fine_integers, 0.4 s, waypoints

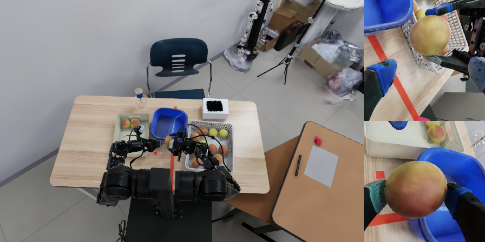R 296 15 171, 40 80 -45, 87 -17 46, 52. L 271 68 200, 36 -82 -45, -39 -57 73, 74. Camera -185 -45 1231, 49 0 -87, 3 -100 2
29559,1541,17067,-16633,-18067,-14446,5192,27067,6797,20021,20863,-2235,6387,7442

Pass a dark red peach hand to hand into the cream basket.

29637,1502,17109,-16653,-18053,-14483,4584,27875,5012,19004,20862,-2129,6517,7380
